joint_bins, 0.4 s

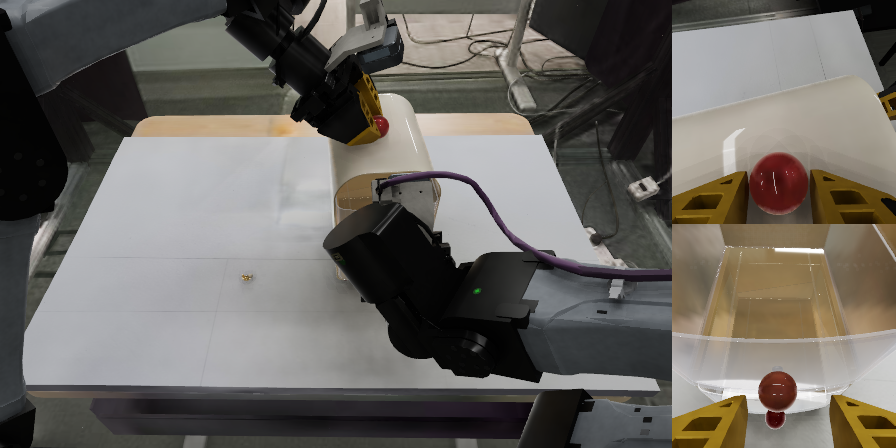R joints 57 57 23 -10 46 32, 235 -126 132, 88 3 -48, 6 -100 5, 38. L joints -35 121 119 -62 42 53, 339 -100 227, -11 -73 -67, -99 15 1, 26. Camera -124 -69 559, 67 2 -74, 1 -100 -1

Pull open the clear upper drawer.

129 130 128 128 130 130 105 128 128 128 128 128 128 43
